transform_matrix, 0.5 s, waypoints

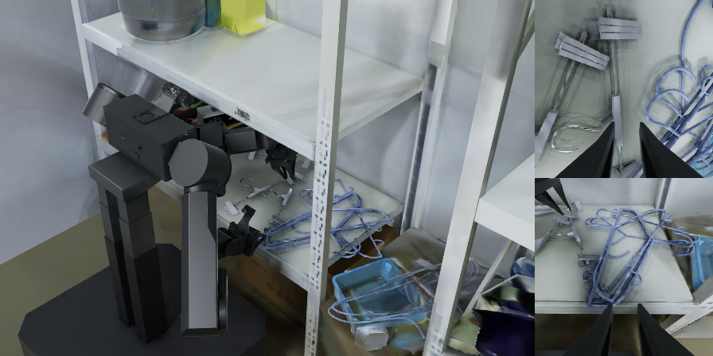R 194 -213 112, 91 2 -41, 2 -100 0, 23. L 509 -32 76, 17 -27 -95, 40 -86 31, 24. Camera -833 -1286 1410, 57 57 -59, 71 -70 0
right matrix: 0.413 0.018 0.911 0.194 0.007 -1.000 0.017 -0.213 0.911 0.000 -0.413 0.112; gripper: 0.023
left matrix: 0.901 0.397 0.173 0.509 0.431 -0.862 -0.266 -0.032 0.043 0.314 -0.948 0.076; gripper: 0.024

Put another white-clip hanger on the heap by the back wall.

right matrix: 0.412 0.019 0.911 0.194 0.007 -1.000 0.018 -0.213 0.911 -0.001 -0.412 0.112; gripper: 0.024
left matrix: 0.890 0.428 0.156 0.502 0.455 -0.851 -0.262 -0.035 0.020 0.304 -0.952 0.047
